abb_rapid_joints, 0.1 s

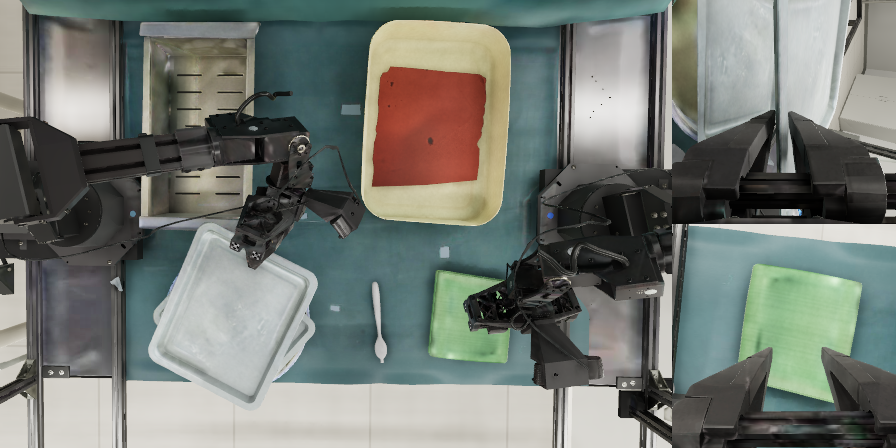R joints 14 -21 47 41 63 -101, -174 -265 159, -58 -3 -82, -11 99 4, 37. L joints 14 18 9 -48 102 45, -70 123 197, -82 30 -49, -43 25 87, 7. Camera 3 -3 859, -2 1 -100, 2 -100 -1
T_ROB_R: MoveAbsJ [14.3,-21.3,47.5,40.8,62.9,-101.2], vmax, fine, tool0;
T_ROB_R: g_MoveTo 36.8;
T_ROB_L: MoveAbsJ [13.5,18.1,8.8,-47.9,102.0,45.0], vmax, fine, tool0;
T_ROB_L: g_MoveTo 6.8;

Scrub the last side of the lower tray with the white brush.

T_ROB_R: MoveAbsJ [14.2,-20.6,47.5,41.1,62.9,-100.7], vmax, fine, tool0;
T_ROB_R: g_MoveTo 38.0;
T_ROB_L: MoveAbsJ [4.4,27.9,5.0,-43.9,103.3,49.9], vmax, fine, tool0;
T_ROB_L: g_MoveTo 0.0;
